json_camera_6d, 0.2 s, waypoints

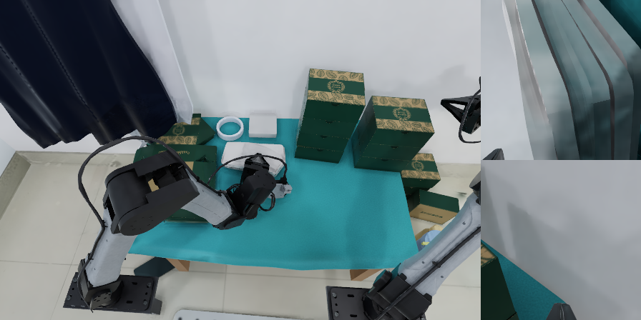R 541 -150 734, -57 -46 68, 80 -51 32, 0. L 50 13 830, 19 -59 79, -15 78 61, 57. Camera 738, -4 -55 -84
{"right": {"position": [0.541, -0.150, 0.734], "rotation": [-0.204, -0.726, -0.657, 0.799, -0.511, 0.317], "gripper": 0.000}, "left": {"position": [0.050, 0.013, 0.830], "rotation": [0.971, 0.231, -0.062, -0.145, 0.776, 0.613], "gripper": 0.057}}

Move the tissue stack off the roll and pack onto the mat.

{"right": {"position": [0.541, -0.150, 0.734], "rotation": [-0.202, -0.727, -0.656, 0.799, -0.510, 0.318], "gripper": 0.000}, "left": {"position": [0.057, 0.009, 0.825], "rotation": [0.971, 0.193, -0.141, -0.104, 0.872, 0.479], "gripper": 0.058}}
